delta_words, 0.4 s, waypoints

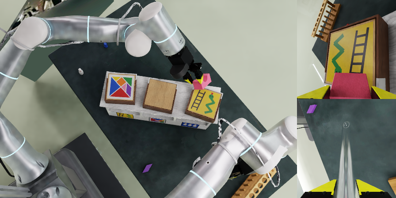R 320 1299 68, -45 84 -29, 84 51 20, 19. L 200 1270 463, 52 73 -44, -74 65 20, 40. Camera 1533, 0 96 29, 100 0 0

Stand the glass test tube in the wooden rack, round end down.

R right 87 up 56 near 57 tipnear 9 ccw 6 tipright 24 close 14 L tipaway 0 close 40
